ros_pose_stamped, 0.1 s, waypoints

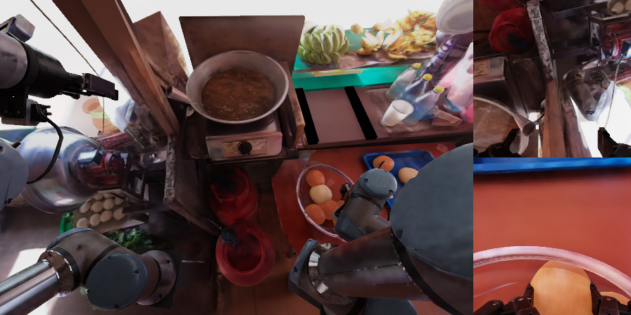R 297 -358 48, 4 -16 -99, -97 -26 0, 60. L 374 371 513, 49 1 -87, -1 100 1, 87. Camera 73 2 843, 45 9 -89, 11 -99 -5
right_pose: {position: {x: 0.2971, y: -0.3576, z: 0.0483}, orientation: {x: 0.790, y: -0.607, z: 0.067, w: 0.052}}
right_gripper: {position: 0.0602}
left_pose: {position: {x: 0.3742, y: 0.3712, z: 0.5133}, orientation: {x: -0.002, y: 0.967, z: 0.005, w: 0.256}}
left_gripper: {position: 0.0875}

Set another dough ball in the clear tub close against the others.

right_pose: {position: {x: 0.2979, y: -0.3612, z: 0.1062}, orientation: {x: 0.790, y: -0.607, z: 0.068, w: 0.053}}
right_gripper: {position: 0.0604}
left_gripper: {position: 0.0876}
